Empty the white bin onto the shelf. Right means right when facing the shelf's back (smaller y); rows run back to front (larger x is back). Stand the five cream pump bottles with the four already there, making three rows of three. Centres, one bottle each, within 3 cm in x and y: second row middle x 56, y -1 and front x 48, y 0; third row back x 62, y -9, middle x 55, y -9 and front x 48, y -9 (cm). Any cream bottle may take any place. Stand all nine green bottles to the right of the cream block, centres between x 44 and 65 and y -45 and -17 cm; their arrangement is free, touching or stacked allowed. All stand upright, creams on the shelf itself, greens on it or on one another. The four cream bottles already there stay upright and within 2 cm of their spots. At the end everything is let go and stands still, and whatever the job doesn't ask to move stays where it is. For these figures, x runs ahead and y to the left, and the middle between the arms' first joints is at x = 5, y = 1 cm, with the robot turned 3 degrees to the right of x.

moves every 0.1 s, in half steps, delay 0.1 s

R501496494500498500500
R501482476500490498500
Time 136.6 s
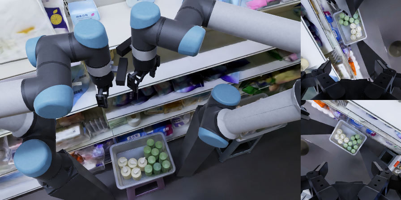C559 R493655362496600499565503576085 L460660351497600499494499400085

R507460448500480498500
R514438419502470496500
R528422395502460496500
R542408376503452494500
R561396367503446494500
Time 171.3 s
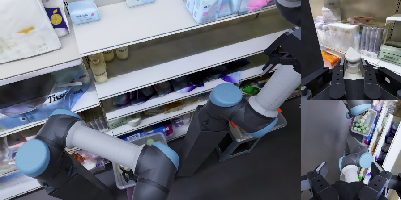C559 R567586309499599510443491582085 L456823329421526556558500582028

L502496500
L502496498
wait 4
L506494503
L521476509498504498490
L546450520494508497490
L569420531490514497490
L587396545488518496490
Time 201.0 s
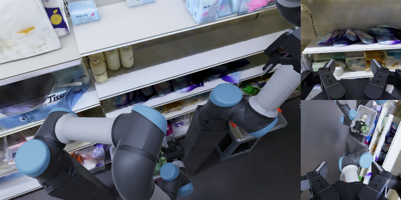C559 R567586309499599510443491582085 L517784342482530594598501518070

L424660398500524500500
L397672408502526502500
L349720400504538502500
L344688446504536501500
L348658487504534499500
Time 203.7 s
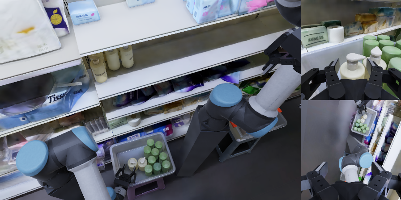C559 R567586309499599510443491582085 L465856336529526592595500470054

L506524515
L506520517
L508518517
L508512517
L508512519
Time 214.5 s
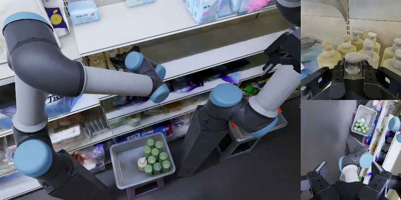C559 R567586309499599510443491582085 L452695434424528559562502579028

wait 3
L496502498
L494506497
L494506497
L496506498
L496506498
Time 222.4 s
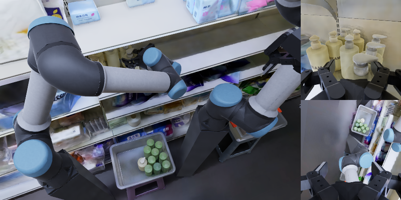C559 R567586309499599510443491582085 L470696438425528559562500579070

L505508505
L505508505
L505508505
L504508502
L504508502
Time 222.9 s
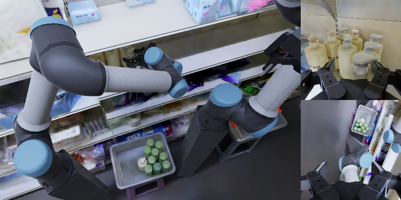C559 R567586309499599510443491582085 L471696439425529559562500579070

L504508502
L503506504
L503506504
L503508504
L504508502
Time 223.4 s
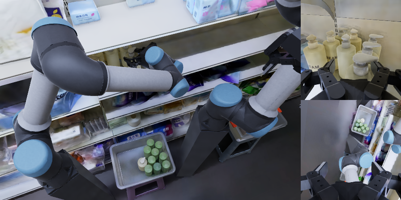C559 R567586309499599510443491582085 L472696440425529559562500579070

L504508502
L503508504
L501508504
L500508502
L500508500
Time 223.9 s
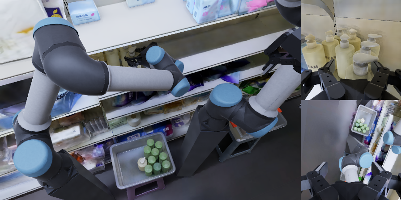C559 R567586309499599510443491582085 L472696440425529559562500579070

L500508500
L500506500
hold
hold
hold
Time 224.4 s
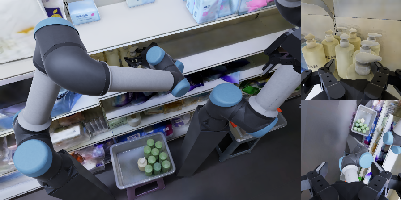C559 R567586309499599510443491582085 L472697440424528559562501579070

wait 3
L504502502
L509504507
L513504510500500500494
L513502512500500500494
L513500512500500500484
L513500512500500500490
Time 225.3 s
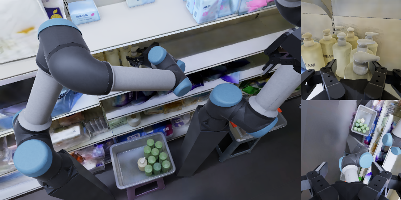C559 R567586309499599510443491582085 L475697442424528559562501579063

L511500509500500502481
L509500509500500502490
L505500507500500500460
L502500502500500500460
L500500500500500500460
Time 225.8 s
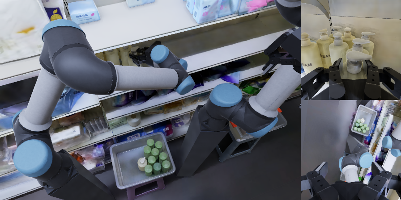C559 R567586309499599510443491582085 L477698444424528559562501579028

L498498500500500500472
L500498500500500500472
L500498500500500500472
hold
hold
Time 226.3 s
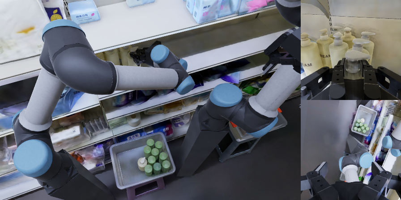C559 R567586309499599510443491582085 L477698444424528559562501579028

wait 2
L500492500
L500486500
L496486498
L495490493
L493494493
L493496493
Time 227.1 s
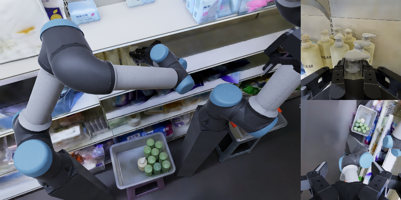C559 R567586309499599510443491582085 L476696443424528559562502579028

L495498495
L495496495
L497496496
L497496494
L497498494
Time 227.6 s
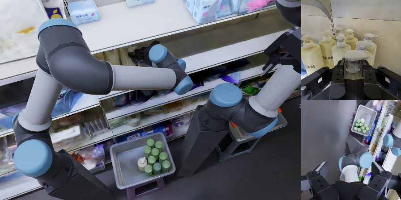C559 R567586309499599510443491582085 L475696442424528559562502579028

L497498494
L497496496
L497496496
L497496496
L497498496
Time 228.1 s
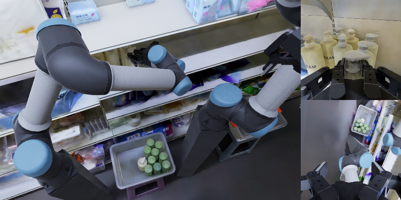C559 R567586309499599510443491582085 L474696442424528559562502579028

L499498496
L499498496
L497496496
L497496496
L497496496
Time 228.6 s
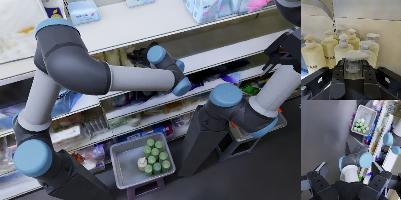C559 R567586309499599510443491582085 L473696441424528559562502579028

L497498496
L499498496
L501498496
L502496498
hold
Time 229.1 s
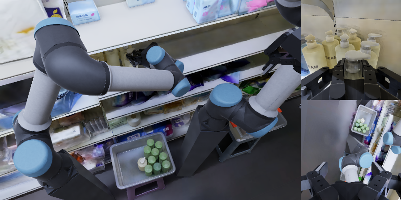C559 R567586309499599510443491582085 L473696440424528559562501579028

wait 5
L500504500
L500508500
L500510500
L500512500
L498512500
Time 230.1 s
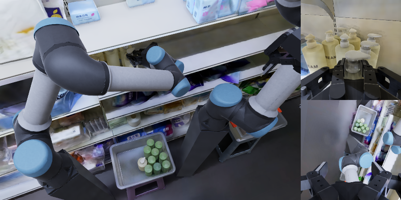C559 R567586309499599510443491582085 L473696440424528559562501579028

L498514500
L498512500
L500512500
L500510500500500502540
L498510500500500502540
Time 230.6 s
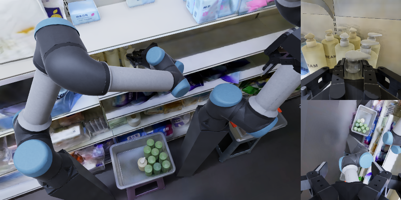C559 R567586309499599510443491582085 L473697440424528559562501579028

L498510500500500502540
L500510500500500500533
L500504500500500500521
L500500500500500500509
L505498495
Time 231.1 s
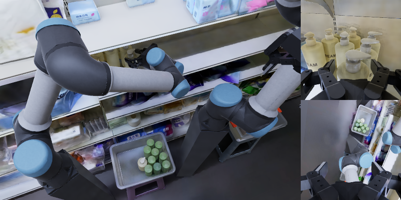C559 R567586309499599510443491582085 L473698440424528559562501579070

L511496489
L518496486
L520498486
L518500486
L516502488
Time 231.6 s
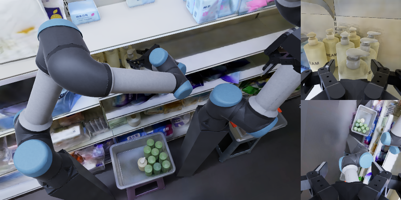C559 R567586309499599510443491582085 L476697438424528559562501579070

L514502488
L513502490
L513502490
L509502493
L511494493
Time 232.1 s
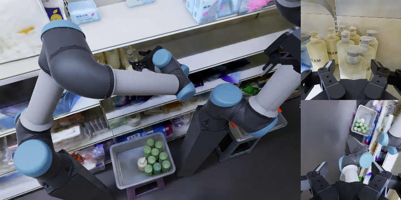C559 R567586309499599510443491582085 L479697435424528559562501579070

L513486492
L516480488
L516478486
L511484491
L506490497
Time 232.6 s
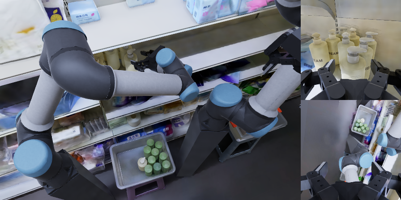C559 R567586309499599510443491582085 L482694433424528559562501579070

L500496500
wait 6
L521502458500508500500
L554508380500524500500
L562512349502530498500
L537508400502520498500
